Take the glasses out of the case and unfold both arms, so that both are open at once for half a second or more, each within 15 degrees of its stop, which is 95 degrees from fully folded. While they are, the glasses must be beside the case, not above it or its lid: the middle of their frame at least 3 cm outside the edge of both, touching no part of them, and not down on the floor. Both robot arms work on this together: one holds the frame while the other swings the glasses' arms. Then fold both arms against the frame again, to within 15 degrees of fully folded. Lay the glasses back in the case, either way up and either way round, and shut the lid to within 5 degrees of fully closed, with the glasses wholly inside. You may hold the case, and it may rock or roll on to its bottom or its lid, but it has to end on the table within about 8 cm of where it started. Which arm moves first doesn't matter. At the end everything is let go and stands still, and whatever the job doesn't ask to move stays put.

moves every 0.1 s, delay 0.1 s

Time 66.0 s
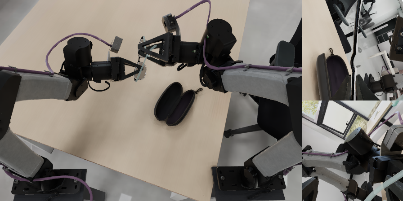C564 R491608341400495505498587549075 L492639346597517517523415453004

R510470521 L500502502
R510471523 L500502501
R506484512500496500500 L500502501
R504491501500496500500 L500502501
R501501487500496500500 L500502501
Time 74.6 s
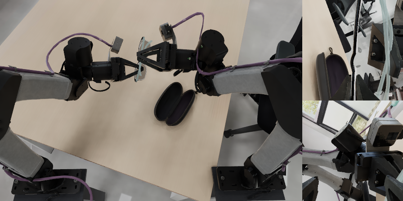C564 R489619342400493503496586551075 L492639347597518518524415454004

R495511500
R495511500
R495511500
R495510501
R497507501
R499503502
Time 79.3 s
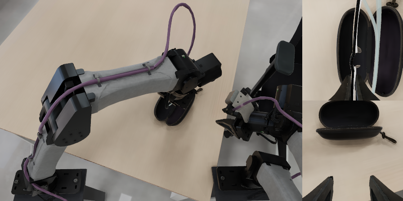C564 R553656312438566542556500583041 L516655332498594534584520449004

R498500493498501503500 L487520499500498509497
R497499493498501503500 L488517499500498509497
R497499494498501503500 L488517499500498509497
R497499494498501504500 L488517499500498509497
R497499495498501504500 L489515498500498508497
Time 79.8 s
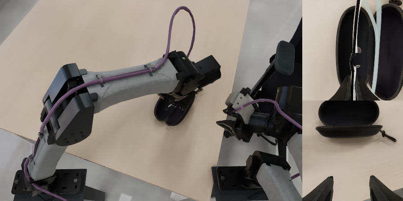C564 R554656311438566542556499583041 L515658332495594534584522450004

R497498497499500503500 L490510497499499506497
R496497498500499503500 L493503497500499504497
R497497499 L497500498
R498498500
R499498501
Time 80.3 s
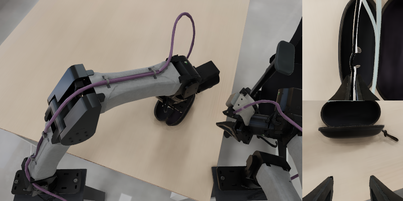C564 R553656310437565542556501583041 L513661331490593534583527451004

hold
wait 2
L501499501
L501498501
L501498501
L501498501
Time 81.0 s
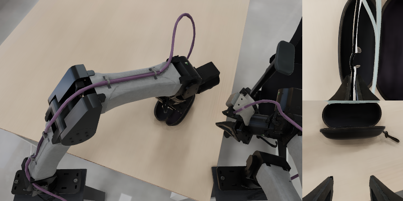C564 R553656310436565542556501583041 L513661331489593534583527451004

L501498501
L504510501500498498497
L505520501500497497497
L505521500500497497497
L503526499500498498497
L502525499
L502524499
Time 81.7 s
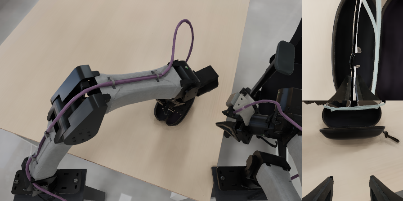C564 R553656310436565542556501583041 L513667332490593534584527453004

L502519499
L502517499
L501515499499499500497
L499516498
L498516497
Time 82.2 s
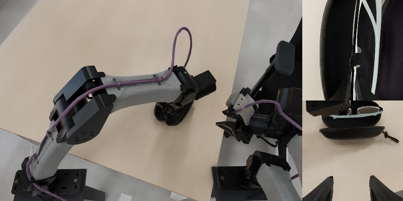C564 R553656311436565542556501583041 L513672332489593534585527454004

L498515498
L498514498
L498513498
L499511498
L498509498
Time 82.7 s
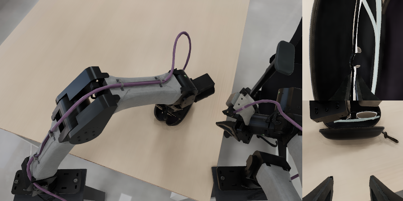C564 R553655311436565542556501583041 L513674332489593534585526454004

L498508498
L498507498
L498507498
L498506498
L499504498
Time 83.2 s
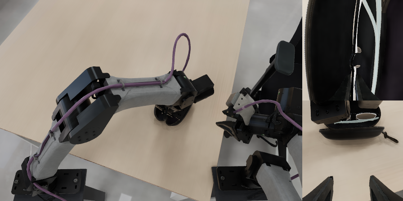C564 R553655311436565542556501583041 L513676331489593534585527454004

L500502498
hold
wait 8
L500501499499501501515
L500501499499501501515
L500500500500501501512
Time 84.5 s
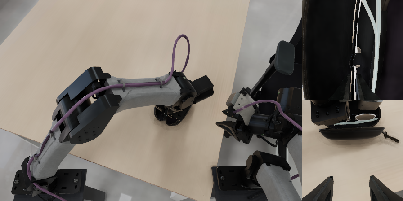C564 R553655311436565542556501583041 L513677331490594533585526454017

L500498502
L500496502
L500496502
L501487499
L502477495
L504466496498500497500
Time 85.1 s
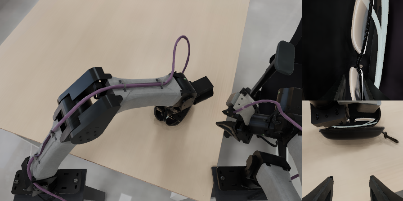C564 R553655311436565542556501583041 L513677330488594532584526453017

L506456499496500492500
L507450505490500486500
L506446509486501482500
R495505503499500499500 L501450517483502479500
R491510506498500498500 L496457518482503478500
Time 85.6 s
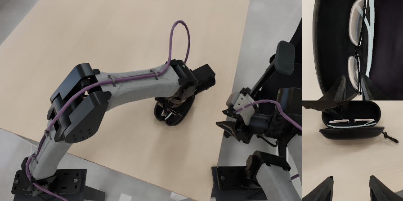C564 R553655311437565543556500583041 L514666332500598520586510450017

R485516510498499498500 L487470518480504478500
R484522513497501498500 L483479519480505477500
R484524516496503497500 L479486521480506476500
R484523519497504497500 L477489521481507475500
R484521522499504497500 L487495515482507474500
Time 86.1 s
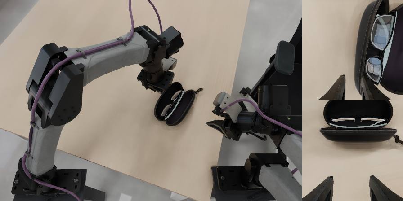C564 R545662314437569535550502586041 L503663343521598494586479453017

R484521523500504497500 L495502508482508473500
R485518522501504497500 L506512499482508475500
R486514520502504497500 L512521493483507478500
R488510517504504498500 L514522491485506481500
R493506513504504500500 L512511493490504485500
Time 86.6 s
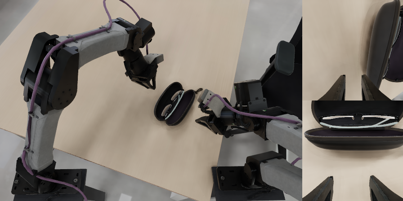C564 R539670319441574532550503586041 L500670344541587472576451457017

R495505510503503500500 L511504498494502486500
R496505506 L510502499496501488500
R495507503 L509504499496500490500
R495506502 L508506499496500492500
R495506502500501500500 L507507499496500493500
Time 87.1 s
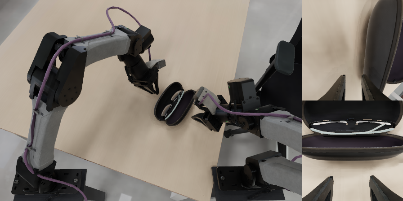C564 R538671323442574535552501585041 L503673343548581468570442458017

R495506501 L507507498497500493500
R495505501 L507506498496500493500
R496504502 L506505499497500493500
R497502501 L506502500497500494500
R498502501 L505499500498500495500
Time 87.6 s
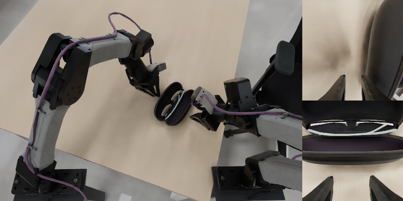C564 R537673323442574534552501585041 L504676342551579466568439460017

R498501500 L504497500498500495500
R498501499 L504497500499500495500
R498502499 L504497501499500495500
R498501499 L503497500499500495500
R499502499 L502497500499500496500
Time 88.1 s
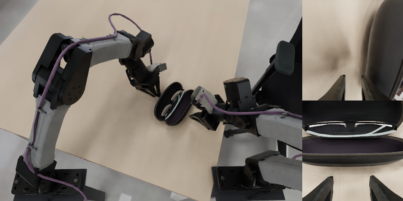C564 R536672324442574535552501585041 L505676342552578465567437460017

R500503498
R500503497 L500498501
R500502497
hold
hold
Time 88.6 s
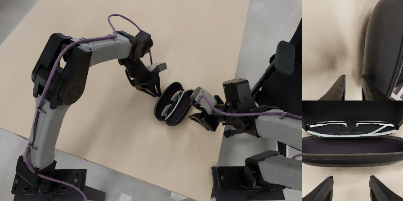C564 R536673323442574535553501585041 L505676342554576464565435461017

hold
R496502502500499499500 L502501499
R492504504 L504502498
R491499506 L506498496
R491491509 L508493495
R491483513 L509488494
